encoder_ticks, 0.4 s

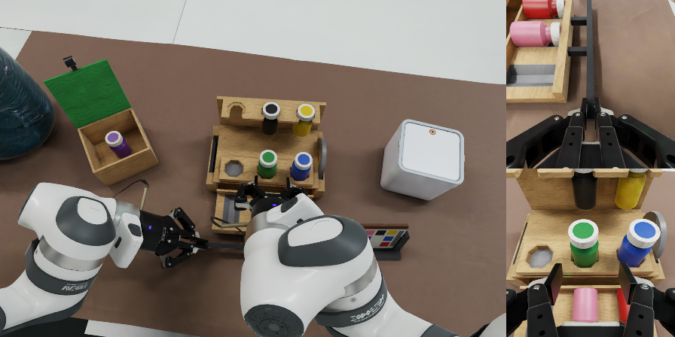R joints 18 1 32 -133 -84 143 117, 449 10 147, 79 5 -61, 6 -100 0, 62. L joints -41 -13 14 -162 -85 141 138, 321 149 39, 4 -74 -67, -100 -6 0, 11. Camera 181 24 777, 42 4 -91, 13 -99 1
2248,2060,2418,533,1088,3680,3379,62,1582,1905,2213,199,1084,3648,3622,11

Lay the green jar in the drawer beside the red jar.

2248,2101,2418,560,1084,3674,3376,63,1582,1905,2213,199,1084,3648,3622,0
